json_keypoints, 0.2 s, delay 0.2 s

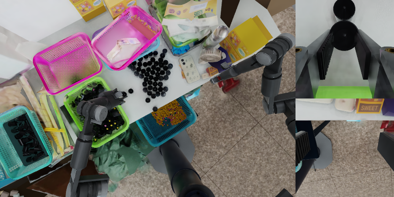R 463 -416 142, -2 3 -100, -1 -100 -3, 75. L 630 81 63, 3 -38 -93, -100 -9 0, 25. Camera 513 -21 975, 4 -1 -100, -47 -88 0
{"right": {"points": [465.0, -419.4, 262.0, 463.3, -368.6, 143.4, 462.5, -463.4, 140.8]}, "left": {"points": [625.8, 125.9, 174.6, 607.1, 78.9, 63.5, 652.1, 82.9, 63.4]}}

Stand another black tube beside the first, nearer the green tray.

{"right": {"points": [464.2, -417.8, 260.0, 462.1, -367.0, 141.4, 461.4, -461.8, 138.8]}, "left": {"points": [624.4, 119.6, 153.6, 606.6, 73.2, 42.3, 648.4, 76.9, 42.0]}}
